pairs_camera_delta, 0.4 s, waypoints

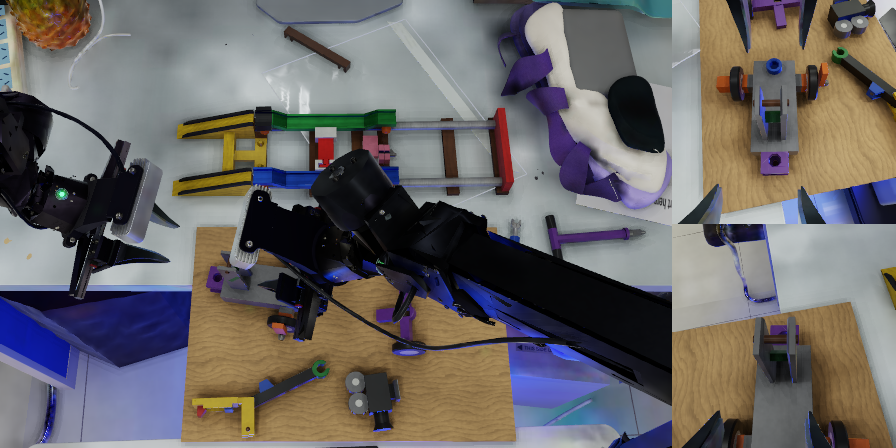R -72 47 778, -71 16 69, 16 -91 38, 35. L -184 18 775, 77 34 54, -17 92 -34, 34. Camera 855, 1 -37 -93

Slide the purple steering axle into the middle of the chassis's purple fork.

R: position x=-40 y=+4 z=+37 rotation rx=+1.1 ry=-0.5 rz=+0.9 grip=+1 | L: position x=-5 y=+1 z=-2 rotation rx=-0.5 ry=+0.1 rz=+0.3 grip=+1
